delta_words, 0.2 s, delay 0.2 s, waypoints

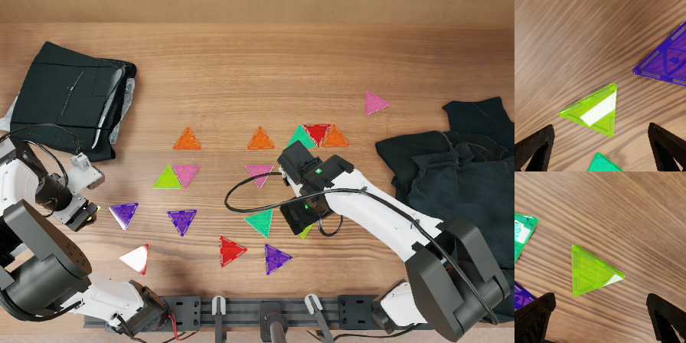R 121 845 187, 1 100 -1, 87 0 49, 85. L -409 855 199, 3 100 -3, 80 -4 -60, 85. Camera 899, 0 95 32, 100 0 0

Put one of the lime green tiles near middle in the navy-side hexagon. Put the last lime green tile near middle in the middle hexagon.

R down 9 near 3 cw 3 tipright 1 open 1 L left 14 up 1 away 4 tipaway 1 tipleft 1 open 1
